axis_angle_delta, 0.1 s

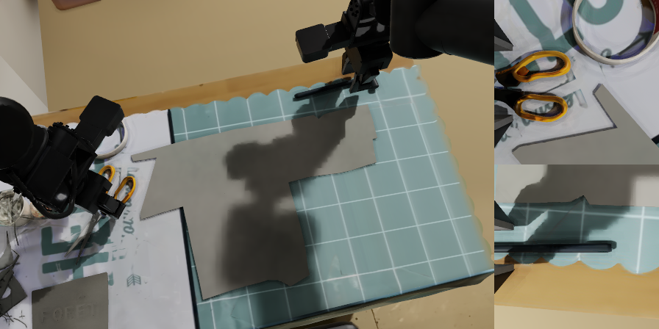R 561 -243 24, 0 0 -100, 100 8 0, 35. L 407 250 18, 1 0 -100, -57 -82 0, 65. Camera 160 39 756, 34 -7 -94, -19 -98 0

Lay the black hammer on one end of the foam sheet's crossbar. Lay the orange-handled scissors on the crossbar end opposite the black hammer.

right position: 0.0 0.2 -0.5; rotation: 0.36 0.54 0.76 0.2; gripper: 3.6
left position: -0.3 -0.1 -0.7; rotation: -0.30 0.91 -0.30 0.4; gripper: 6.6
